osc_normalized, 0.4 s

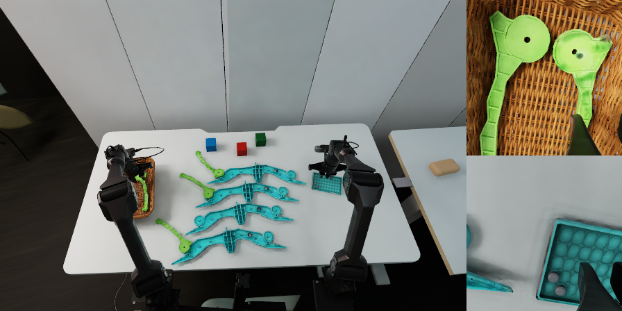R 423 -379 44, 2 -2 -100, -11 -99 1, 20. L 444 446 75, 6 -6 -100, 29 -95 8, 30. Camera -147 49 1095, 56 -2 -83, -6 -100 -2

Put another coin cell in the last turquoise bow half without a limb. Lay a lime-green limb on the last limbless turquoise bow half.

[0.004, -0.118, -0.007, -0.007, 0.008, -0.117, 0.58, 0.001, 0.002, -0.031, 0.000, 0.000, 0.000, 0.37]
